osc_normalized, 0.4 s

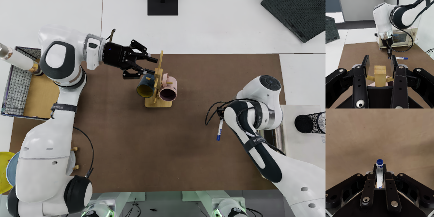R 546 -318 81, -24 9 -97, -25 -97 -2, 14. L 708 37 372, -20 -96 -21, -98 20 1, 41. Camera 479 12 882, 15 -1 -99, -2 -100 1

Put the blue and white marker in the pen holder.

[-0.002, -0.001, 0.005, -0.009, 0.001, -0.002, 1.00, 0.000, 0.000, 0.000, 0.000, 0.000, 0.000, 0.06]
